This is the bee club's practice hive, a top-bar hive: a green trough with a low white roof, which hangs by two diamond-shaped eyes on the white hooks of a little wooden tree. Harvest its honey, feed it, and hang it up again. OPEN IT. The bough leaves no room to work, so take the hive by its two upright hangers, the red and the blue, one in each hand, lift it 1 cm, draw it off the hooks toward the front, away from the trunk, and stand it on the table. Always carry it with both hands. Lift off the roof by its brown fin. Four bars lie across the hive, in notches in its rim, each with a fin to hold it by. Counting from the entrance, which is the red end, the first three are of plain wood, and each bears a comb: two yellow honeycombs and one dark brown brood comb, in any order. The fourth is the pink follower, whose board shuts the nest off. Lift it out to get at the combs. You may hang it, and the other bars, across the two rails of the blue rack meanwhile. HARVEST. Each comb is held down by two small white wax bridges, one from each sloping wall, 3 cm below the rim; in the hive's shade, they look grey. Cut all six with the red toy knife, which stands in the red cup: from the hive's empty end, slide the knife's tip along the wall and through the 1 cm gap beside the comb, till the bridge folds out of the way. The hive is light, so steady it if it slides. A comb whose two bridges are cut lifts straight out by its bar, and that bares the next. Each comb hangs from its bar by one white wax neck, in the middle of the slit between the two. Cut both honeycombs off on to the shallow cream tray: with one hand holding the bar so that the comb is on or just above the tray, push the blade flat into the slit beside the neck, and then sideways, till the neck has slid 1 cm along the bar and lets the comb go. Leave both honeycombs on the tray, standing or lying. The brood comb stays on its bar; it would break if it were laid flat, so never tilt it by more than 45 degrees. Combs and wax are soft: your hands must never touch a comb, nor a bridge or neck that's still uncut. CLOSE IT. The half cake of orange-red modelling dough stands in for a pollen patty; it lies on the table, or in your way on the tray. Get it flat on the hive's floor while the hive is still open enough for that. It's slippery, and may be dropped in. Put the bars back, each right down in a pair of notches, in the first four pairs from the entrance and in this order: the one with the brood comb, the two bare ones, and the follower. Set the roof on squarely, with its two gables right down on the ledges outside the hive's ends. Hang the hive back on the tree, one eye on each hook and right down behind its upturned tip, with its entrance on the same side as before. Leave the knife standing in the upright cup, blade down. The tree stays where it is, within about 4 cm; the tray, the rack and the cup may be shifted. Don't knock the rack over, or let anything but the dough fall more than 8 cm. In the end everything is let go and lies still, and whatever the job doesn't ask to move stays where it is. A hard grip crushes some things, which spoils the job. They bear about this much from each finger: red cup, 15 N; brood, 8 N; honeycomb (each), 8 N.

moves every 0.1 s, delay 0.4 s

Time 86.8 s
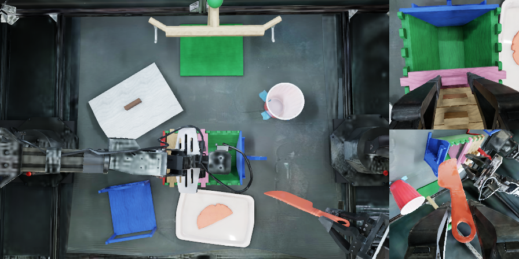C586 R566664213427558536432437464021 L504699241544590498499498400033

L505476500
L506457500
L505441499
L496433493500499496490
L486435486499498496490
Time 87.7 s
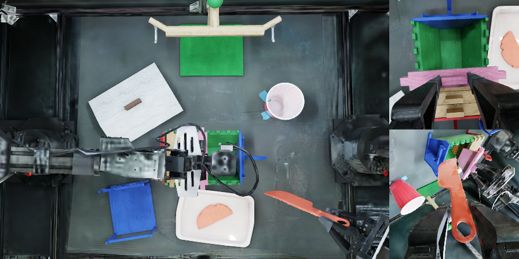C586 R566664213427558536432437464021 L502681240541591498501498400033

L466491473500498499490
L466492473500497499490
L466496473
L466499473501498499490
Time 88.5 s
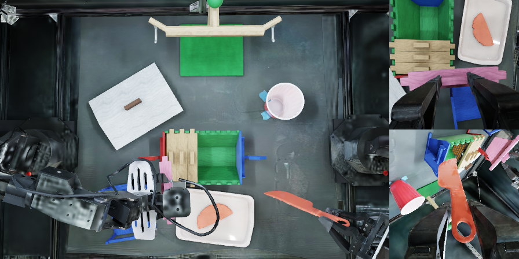C586 R566664213427558536432437464021 L482672223543590500507496400033

L478504484501499500490
L484507488
L486507490
L488508490501499499490
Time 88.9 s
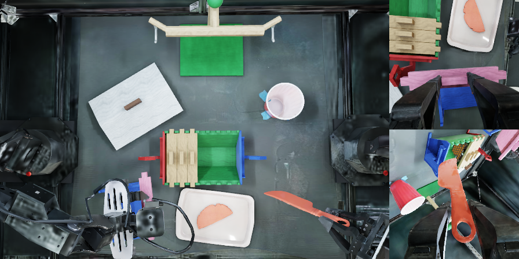C586 R566664213427558536432437464021 L469674212543590501511496401033

L490506491
L492505494
L493504495
L494503495
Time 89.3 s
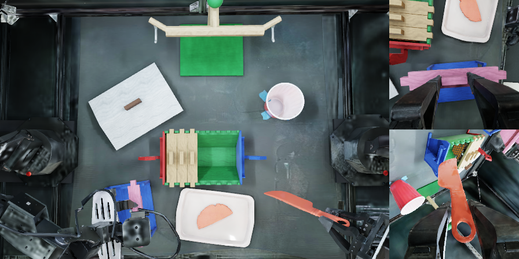C586 R566664213427558536432437464021 L464677208542591502513496401033

L494504495
L494503494500500499490
L496503495
L497501497
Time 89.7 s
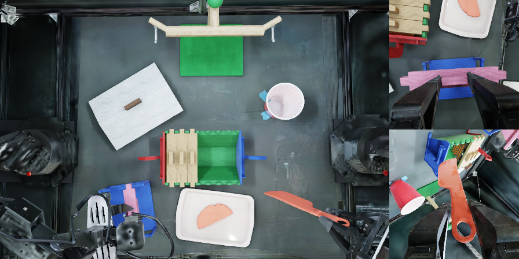C586 R566664213427558536432437464021 L461679207543590503514496401033

hold
hold
hold
hold
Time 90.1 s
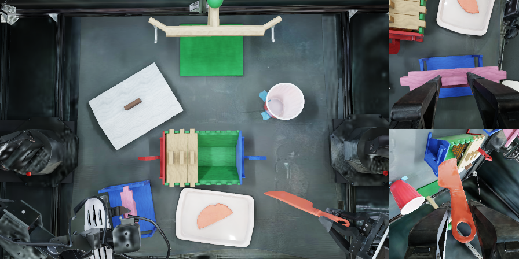C586 R566664213427558536432437464021 L460680205543590502514496401033

hold
hold
hold
hold
L504508502501499499490
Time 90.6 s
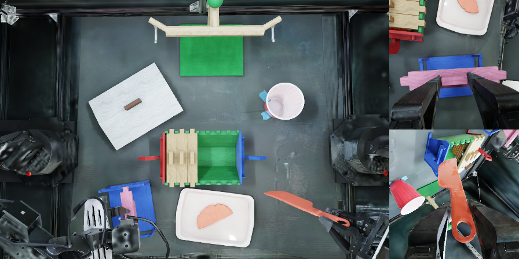C586 R566664213427558536432437464021 L459680205543590503514496401033

L507517504503499498490
L506529503503499498490
L503536502
L500538501
L500536500
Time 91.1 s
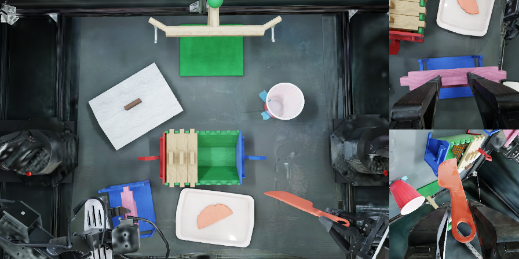C586 R566664213427558536432437464021 L460681205544590503514497401033

L500529500
L500522500
L499513500
L499507501
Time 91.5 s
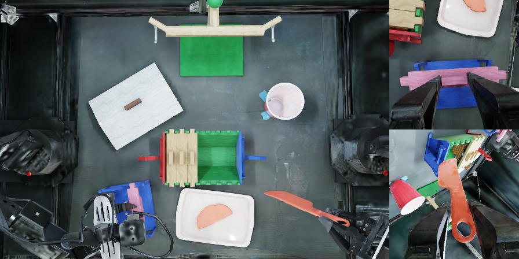C586 R566664213427558536432437464021 L461694206546589505515498401033

L499503501
L499502500
L500502501500500501531
L500502501500500501531
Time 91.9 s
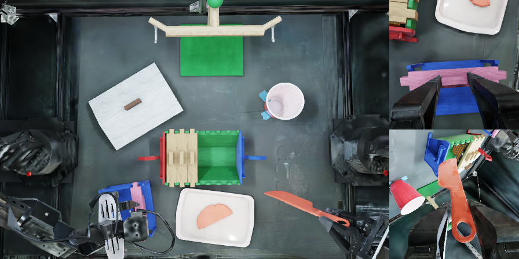C586 R566664213427558536432437464021 L461699206546589505515498401033

L500502501500500501526
L500502501500500501507
hold
hold
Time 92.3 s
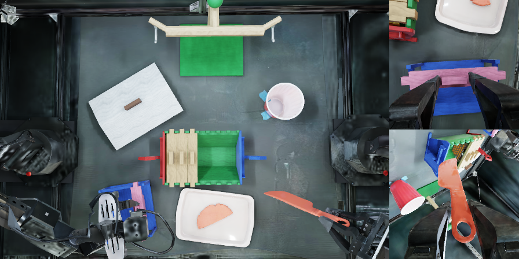C586 R566664213427558536432437464021 L461699205546589505515498401047

hold
L505484500
L508469499499499502500
L523475497498495504500
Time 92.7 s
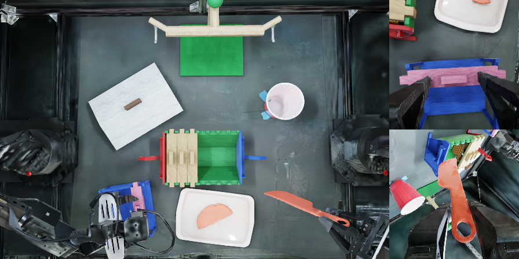C586 R566664213427558536432437464021 L461699205545589505515498401063

L534489494496493506500
L538500494496492507500
L539505494497492507500
L540507493497493507500
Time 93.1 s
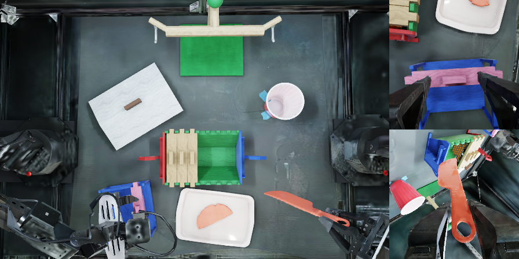C586 R566664213427558536432437464021 L463695205543590506515499401063

L538508492497494507500
L539508492496493507500
L540508492496492507500
L539507493496493507500
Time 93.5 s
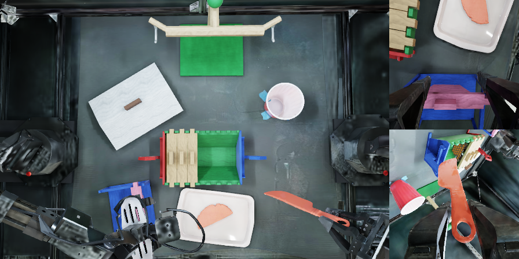C586 R566664213427558536432437464021 L475696204533594506523498403063

L539507494496493507500
L539505493496493506500
L535504493497494505500
L526500495497496503500
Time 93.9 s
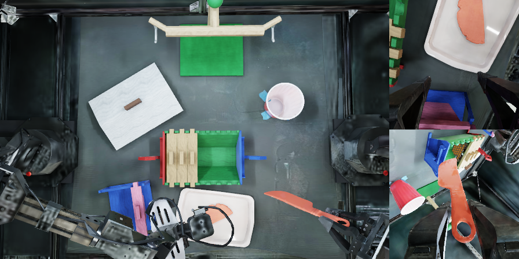C586 R566664213427558536432437464021 L490702202521598505532498405063

L520501496498497502500
L517501496498497501500
L514502496498498500500
L512500497498498500500
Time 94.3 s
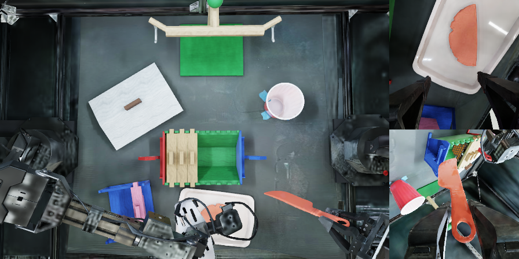C586 R566664213427558536432437464021 L501707201512599504539499408063

L511498498
L511496499498498499500
L510495497
L510495497498498499500
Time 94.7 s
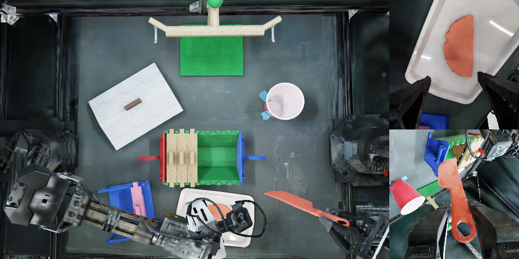C586 R566664213427558536432437464021 L505711200509600503541499409063

L509495497
L508493498
L506491498
L505489498
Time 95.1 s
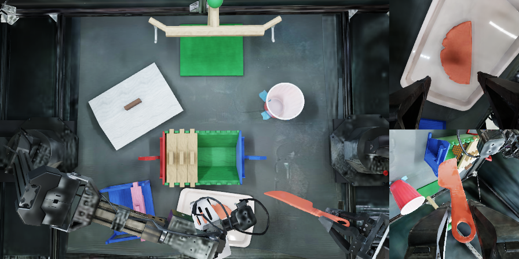C586 R566664213427558536432437464021 L507713200507600503542499409063

L505488498
L504489499
L504489498
L503490499
